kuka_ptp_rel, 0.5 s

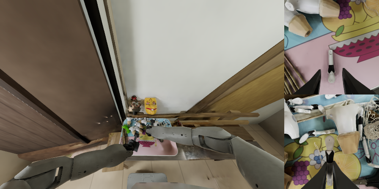R joints -48 -24 101 77 -118 12 -59, 521 -38 66, 45 -15 -88, -32 -95 -1, 10. L joints 28 48 -87 -99 75 17 -38, 385 126 68, 44 -18 -88, -39 -92 0, 35. Torso joints -76. Base. Camera 156 60 957, 72 0 -70, 0 -100 0

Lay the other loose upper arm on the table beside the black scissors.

R: PTP_REL {A1 1.30, A2 -3.10, A3 0.76, A4 5.21, A5 4.49, A6 -1.27, A7 0.27}
R: GRIP(7.2)
L: PTP_REL {A1 -0.08, A2 0.12, A3 -0.02, A4 -0.11, A5 0.00, A6 0.17, A7 0.00}
L: GRIP(35.7)
